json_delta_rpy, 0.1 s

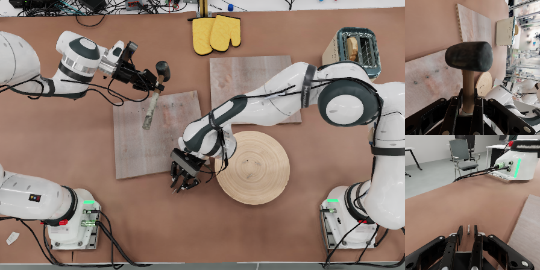R 67 130 21, -62 53 -58, 66 75 0, 29. L 414 183 194, -17 -80 -57, -11 -56 82, 26. Camera -97 -4 1034, 36 3 -93, -1 -100 -3

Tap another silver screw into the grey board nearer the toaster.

{"right": {"position": {"x": -0.4, "y": -0.2, "z": -0.1}, "grip": 0.33}, "left": {"grip": 0.00}}
